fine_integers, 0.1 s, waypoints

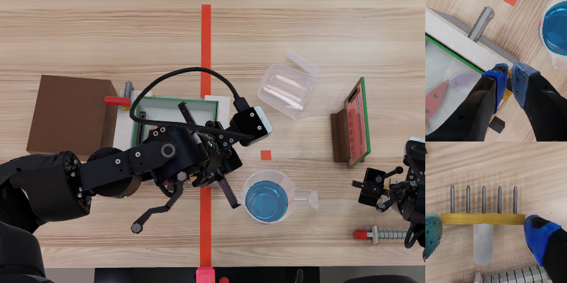R 214 -334 36, 30 -10 -95, -29 -96 1, 62. L 248 -39 169, 26 -36 -90, -89 -46 -7, 5. Camera 44 -13 896, 29 0 -96, -1 -100 0
21361,-33394,3550,30110,-4378,4907,6179,24785,-3924,16854,24665,-15275,6228,493

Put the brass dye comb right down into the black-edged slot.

20368,-32386,5550,30034,-4275,4778,5140,27299,-1942,17854,24557,-14333,9504,480
